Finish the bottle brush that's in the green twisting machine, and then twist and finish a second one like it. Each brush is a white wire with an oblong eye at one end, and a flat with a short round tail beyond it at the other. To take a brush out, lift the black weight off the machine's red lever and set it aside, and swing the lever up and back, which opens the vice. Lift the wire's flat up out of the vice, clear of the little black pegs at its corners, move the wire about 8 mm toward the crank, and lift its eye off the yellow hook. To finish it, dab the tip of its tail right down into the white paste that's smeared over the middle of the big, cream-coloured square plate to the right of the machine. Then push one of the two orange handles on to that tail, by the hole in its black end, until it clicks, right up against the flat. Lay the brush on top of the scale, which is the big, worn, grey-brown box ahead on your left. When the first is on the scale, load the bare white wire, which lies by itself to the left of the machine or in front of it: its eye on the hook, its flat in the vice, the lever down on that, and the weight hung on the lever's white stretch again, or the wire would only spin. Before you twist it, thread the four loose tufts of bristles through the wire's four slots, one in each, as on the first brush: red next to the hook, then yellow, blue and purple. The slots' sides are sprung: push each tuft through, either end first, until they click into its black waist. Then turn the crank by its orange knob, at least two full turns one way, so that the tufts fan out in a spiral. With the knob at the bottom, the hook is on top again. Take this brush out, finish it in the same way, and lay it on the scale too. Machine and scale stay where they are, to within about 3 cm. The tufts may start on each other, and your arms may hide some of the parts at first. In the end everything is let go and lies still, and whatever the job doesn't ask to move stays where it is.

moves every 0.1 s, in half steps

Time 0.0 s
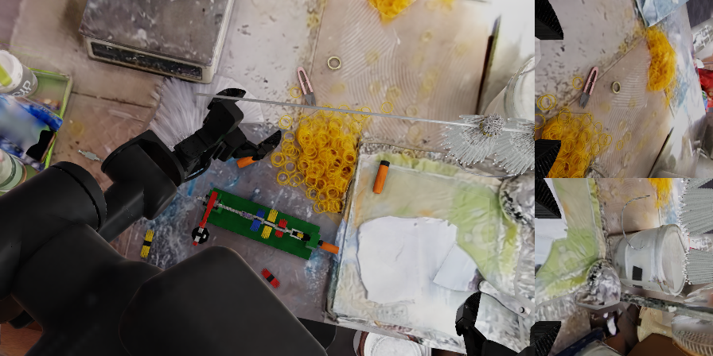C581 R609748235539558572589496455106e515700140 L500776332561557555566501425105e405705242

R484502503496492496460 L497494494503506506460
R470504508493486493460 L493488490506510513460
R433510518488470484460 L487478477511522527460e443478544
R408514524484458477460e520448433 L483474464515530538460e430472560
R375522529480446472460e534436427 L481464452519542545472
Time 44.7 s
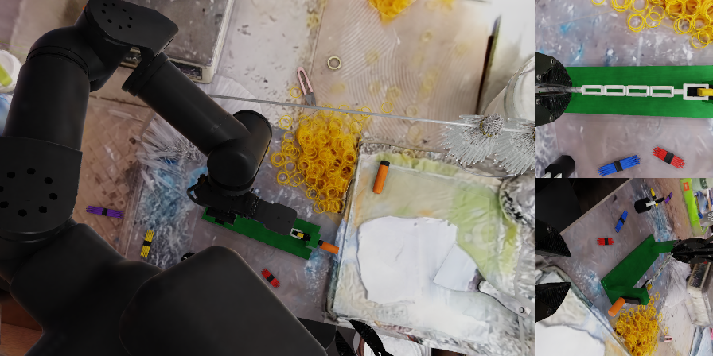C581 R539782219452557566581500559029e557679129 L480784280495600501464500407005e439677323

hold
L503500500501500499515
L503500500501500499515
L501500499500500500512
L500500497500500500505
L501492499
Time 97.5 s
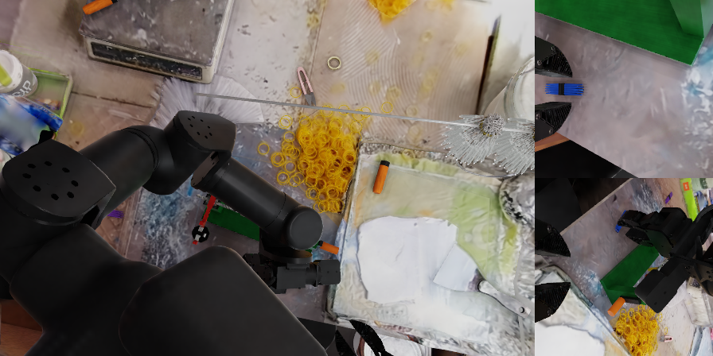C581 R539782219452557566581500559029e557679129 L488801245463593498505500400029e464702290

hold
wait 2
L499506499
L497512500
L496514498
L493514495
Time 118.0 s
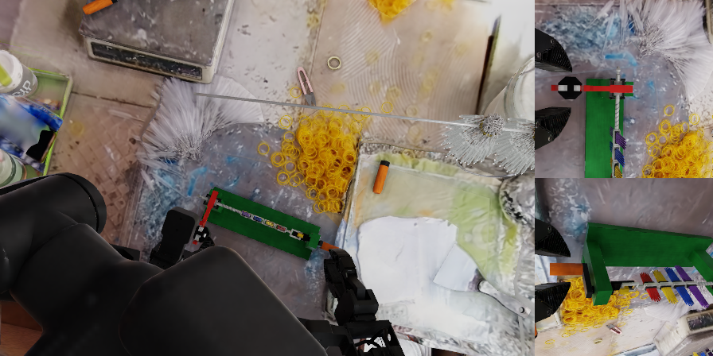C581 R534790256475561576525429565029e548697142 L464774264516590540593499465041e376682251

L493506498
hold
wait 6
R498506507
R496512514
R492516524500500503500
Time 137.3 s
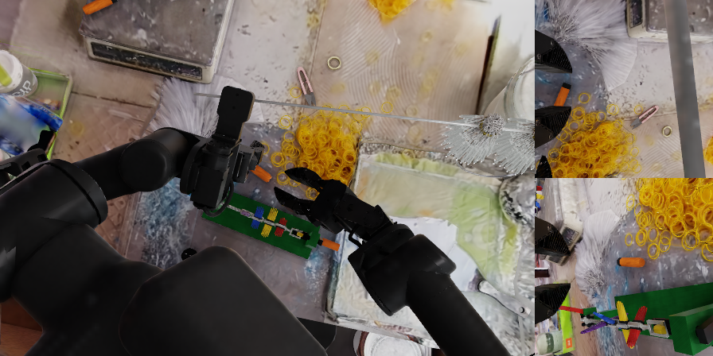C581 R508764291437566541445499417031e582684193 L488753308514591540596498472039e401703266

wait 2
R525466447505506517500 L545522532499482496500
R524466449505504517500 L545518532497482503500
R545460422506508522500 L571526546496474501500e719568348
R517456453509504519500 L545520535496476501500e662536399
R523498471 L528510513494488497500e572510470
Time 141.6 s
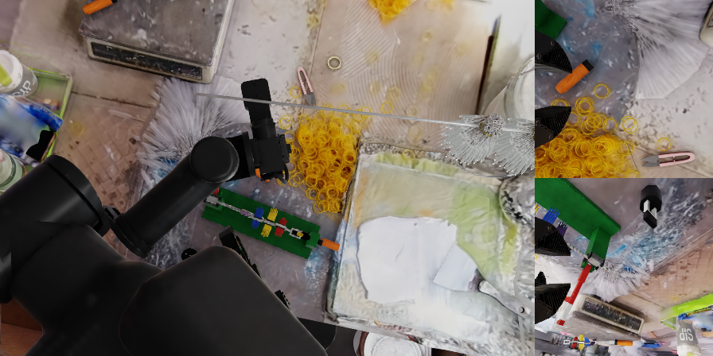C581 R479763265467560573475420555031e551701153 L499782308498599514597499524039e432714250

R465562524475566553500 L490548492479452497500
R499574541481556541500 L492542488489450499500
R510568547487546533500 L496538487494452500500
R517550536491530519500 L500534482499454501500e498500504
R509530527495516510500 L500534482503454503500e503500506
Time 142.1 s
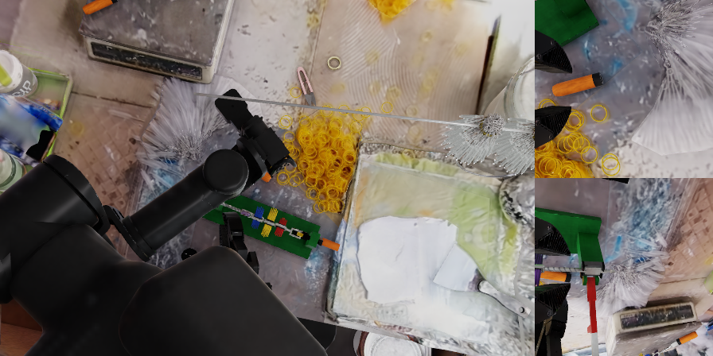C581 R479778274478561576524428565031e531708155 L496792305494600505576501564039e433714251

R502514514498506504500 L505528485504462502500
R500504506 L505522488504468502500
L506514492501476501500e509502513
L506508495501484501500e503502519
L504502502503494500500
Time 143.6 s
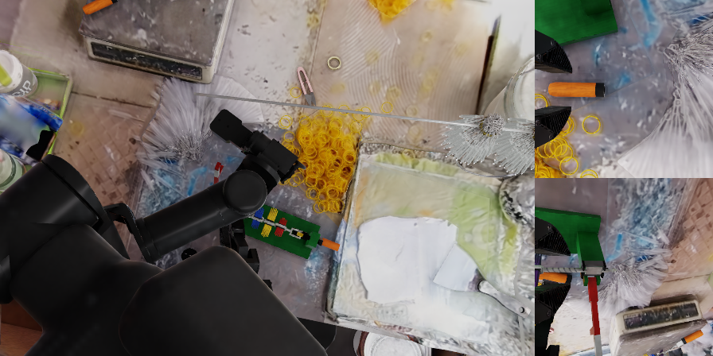C581 R479779275479561576526428565031e529709156 L496797303490599507560500580039e436714253

L499520501509500513500
L499528501513500518500e527502530
L503528497515500519500e534500534
L500524503517502522500
L503520500515502519500
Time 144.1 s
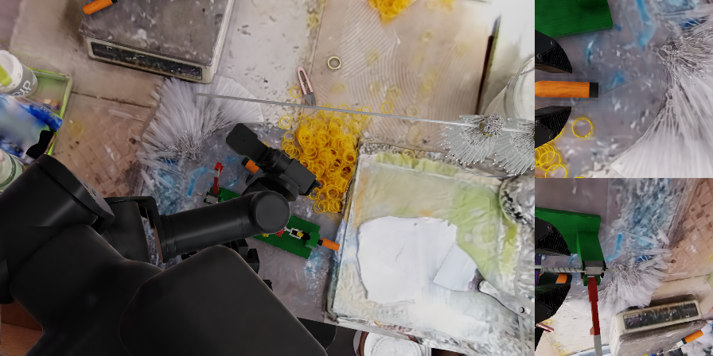C581 R479779275479561576526428565031e529709156 L496803303474595519559500581039e444714258

L503518497512502516500
L501512501508502512500
L503508503504502507500
L501502501503500503461
L501500501501500501461
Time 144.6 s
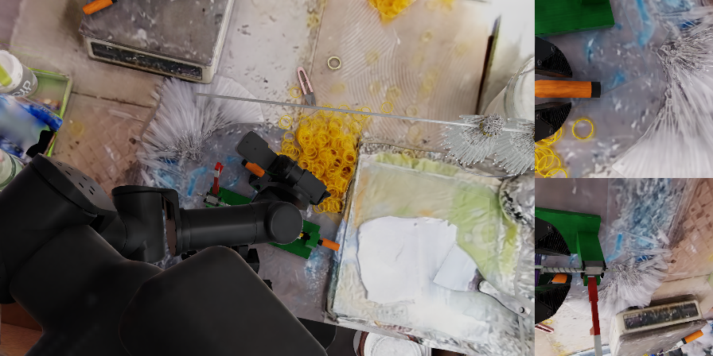C581 R479779275479561576526428565031e529709156 L496806303468591524559500580024e450713262

L500500500500500500471
L500500500500500500481
L499500499500500500481
L499500499500500500481
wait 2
L499496499499502499490
L500490500496502496490
R500504506 L500482500491510490490e446502535
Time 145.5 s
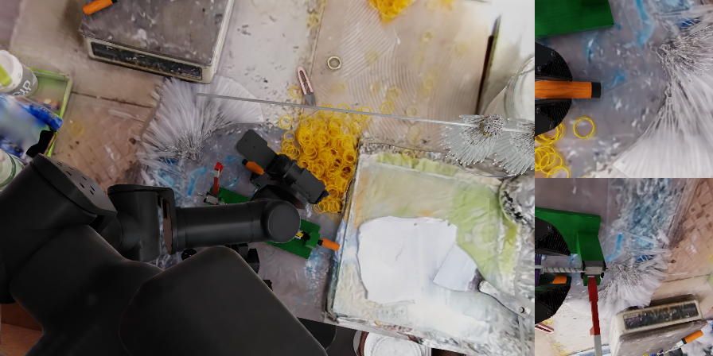C581 R479779275479562576526429565031e529709156 L496804303470593522561501579020e446713264

R499510511 L499474501485516484490e422500548
R499518523 L497466508483532481490
R498524531499500501500 L500462506478544479490
R498522531 L492462512480556483490
R499518528 L492462518481564485490
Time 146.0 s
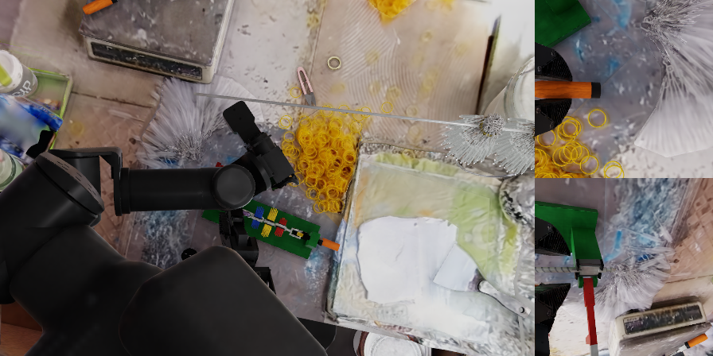C581 R478784281478562575526429566031e527711162 L495797304491599511586502551020e423709279

R496512517500502500482 L491462519488568487490
R498506510500502500482 L492460521496572487490
R500504503500500500473 L498460515505574488490
R501502501500500500481 L499460511509576486490
R501500501500500500490 L503460503512576486490
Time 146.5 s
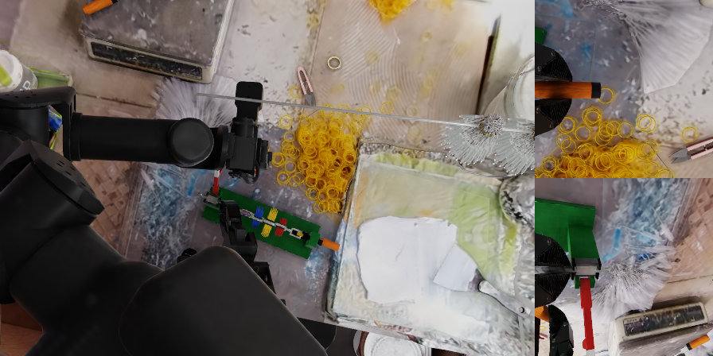C581 R477785283478562575526429566006e526711164 L494787307510599511599492486020e407696296

R501500499500500500495 L501458507516576485490
R501494499503500503495 L504460504522576486490
R501488499504500507495 L500460506525574489490
R504482499504500510495 L503460500526574490490
R506480497504500510495 L503458506530572489490
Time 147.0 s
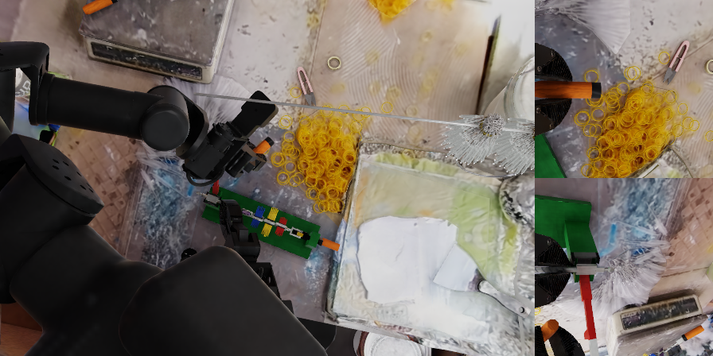C581 R478782283475559577530430564006e528711163 L494777308531593518565493424020e400682307

R509488495503500506495 L503460503533570489490
R512496492e520496495 L500460503536570492490
R509498495e516498497 L500460500539568492490
R506494497 L501460501541566492490
R501476499 L497464500544564495490
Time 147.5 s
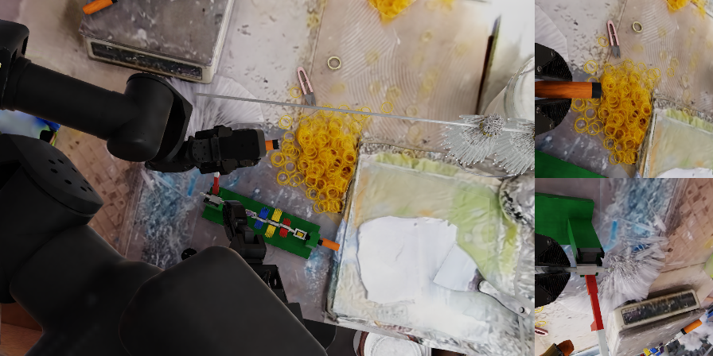C581 R480781282474558577532430564006e531710161 L495767310552582524508523403020e394670311

R503464497499500496495 L499464501547562495490
R503458497 L497468503548560497490
R499460493500500497495 L494472505550558498490
R509472492499500496495 L494484508547548498490
R512478492499502496495 L494494508541540498490
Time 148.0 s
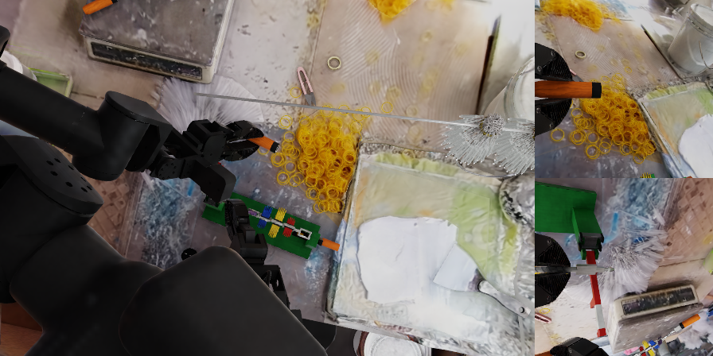C581 R482772282476560577529429564006e533709159 L495759312569567528466563431020e389662311

R545482484496504487495 L493504507530528500490
R568480477494504481495 L491510508518518502490
R601482471491506475495 L497506503508508500490
R622484468492508470495 L498504504
R636490466490510466495 L500500503
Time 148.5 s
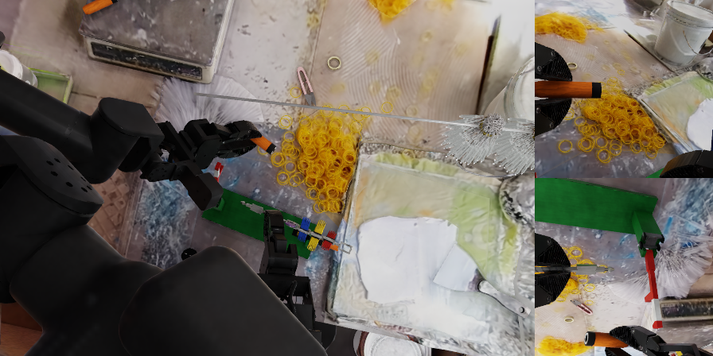C581 R505769275494569573517429568006e540705153 L494760313572564528458571443020e389662311

R638494465488508465495
R639496466486508467495
R642498466486508467495
R640502468485508465495
R642504466485508465495e533478489
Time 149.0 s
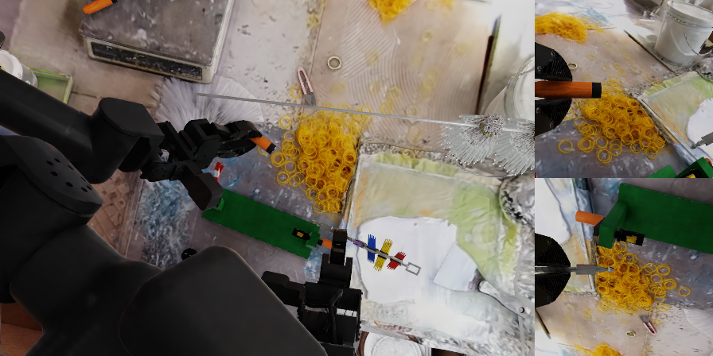C581 R540770266521576562501436577006e552700150 L494760313572564528458571443020e389662311

R642508466483506467495e532480490
R641516462480506466495
R639522463479508468495
R638526465480508469495
R618534472483506472495
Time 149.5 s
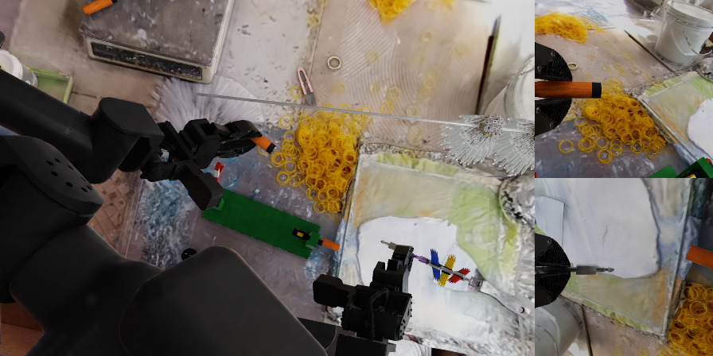C581 R574775257545576547491452587006e558696151 L494760313571564528458571443020e389662311

R598544474484504477495
R560546483488502487495
R539542492493502493495
R517530498
R504522499
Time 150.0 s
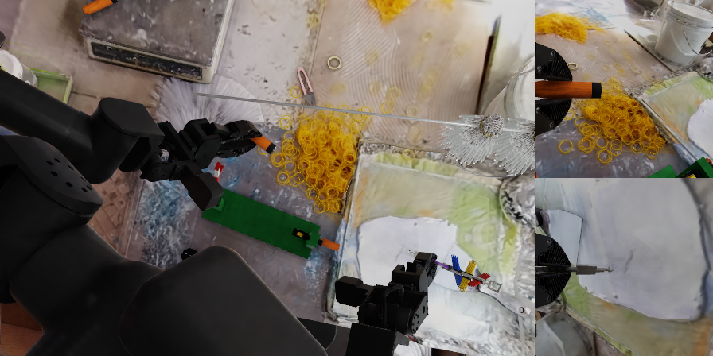C581 R586785254553574540488459591006e559698154 L494760313571564528458571443020e389662311

R500510500
R497504500
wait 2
R499502501
R499506501
R500506500
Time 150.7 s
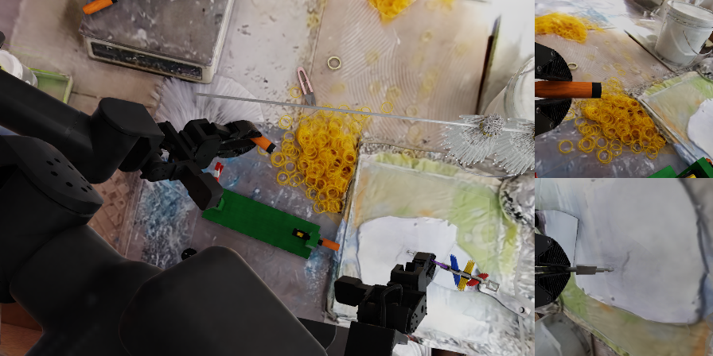C581 R586786254553575540488459591006e558699155 L494760313571564528458571443020e389662311

R500506500
R500506500
R499506501
R500506500
R500508500
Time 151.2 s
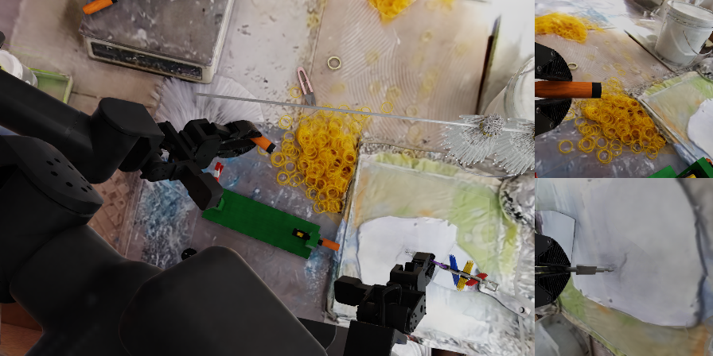C581 R586788254553574540488459591006e558699155 L494760313571564528458571443020e389662311

R499508499
R497506500
R500506500
R500508500
R500500500
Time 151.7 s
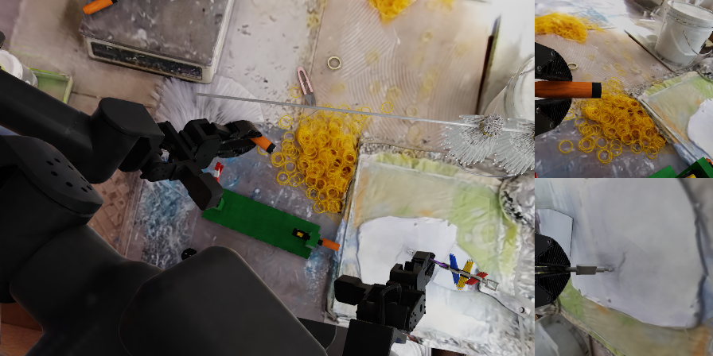C581 R586789254553574541488459590006e557699156 L494760313571564528458571443020e389662311

R500500500
hold
hold
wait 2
R497492497503500500495
R493484495
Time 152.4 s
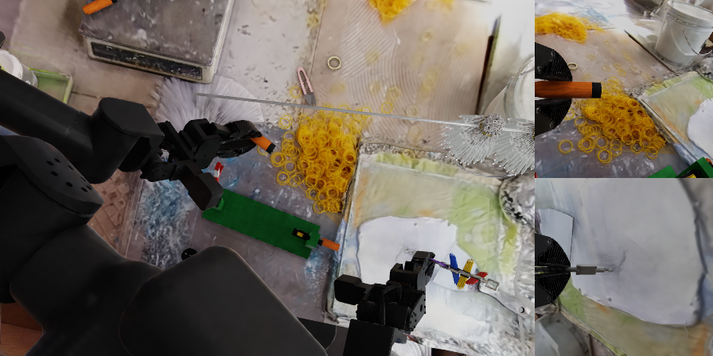C581 R586788254553574541488459590006e557699155 L494760313571564528458571443020e389662311

R473472509507502507495
R455462525512502516495
R427456544518504529495
R411454556522506537495
R392450571526508541495
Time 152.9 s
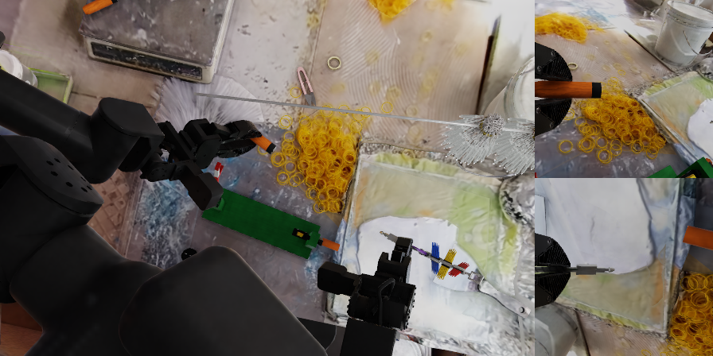C581 R569778264537578550502446584006e556700154 L494760313571564528458571443020e389662311

R384452575526508544495
R380454576523508547495
R384454572520508549495
R384454575519510551495
R389454574517510549495e436532531
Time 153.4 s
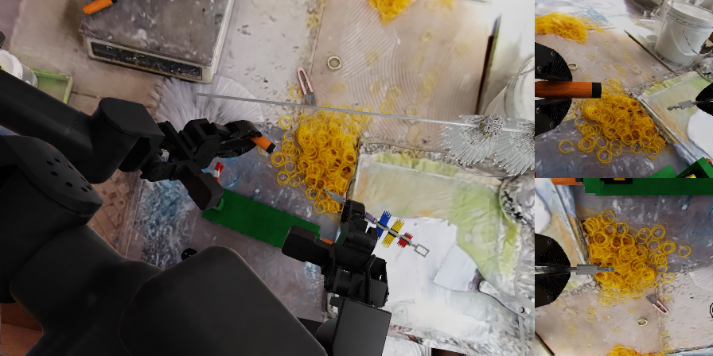C581 R539768282507578562534440572006e546706160 L494760313571564528458571443020e389662311

R396460567513508542495e436530534
R408468559510506534495
R430480545504504523495
R450490534502502514495
R471496521501500507495
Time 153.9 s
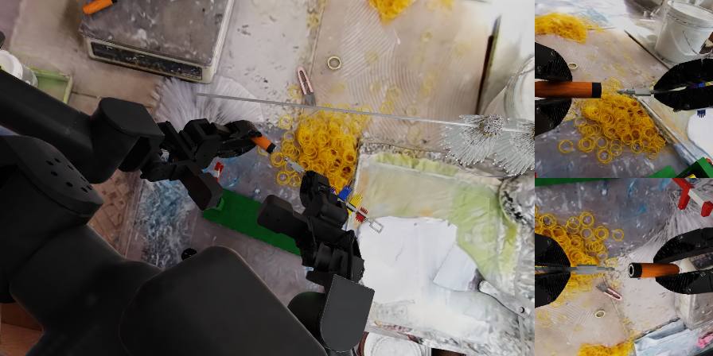C581 R520762294492574567550445567006e535711168 L494760313571564528458571443020e389662311

R482498513
R494500505
R497500503
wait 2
L501500499
L503500497
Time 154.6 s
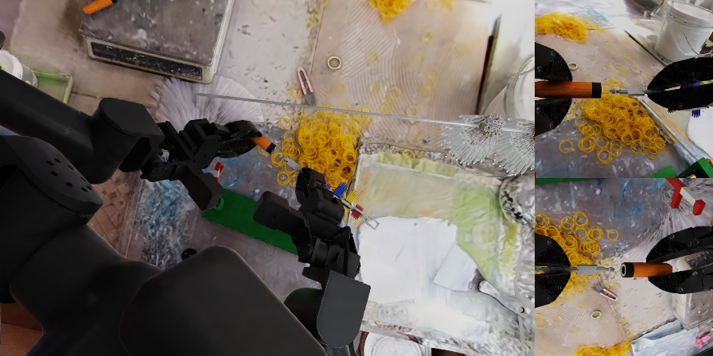C581 R519762296491574567550446567006e534712169 L494761313571564528458571443020e389662311

L504500496501500501490
L507500493
L509500489
L508500490
L509500492
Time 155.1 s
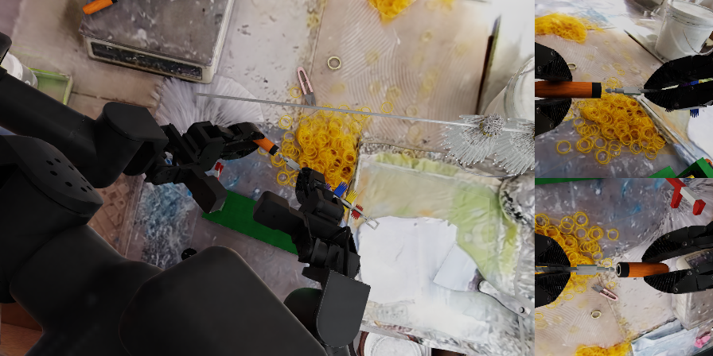C581 R519762296491574567550446567006e533712169 L496761313571564529458571444020e390664311

L512500489
L513498488
L514498485
L516498485
L519500483
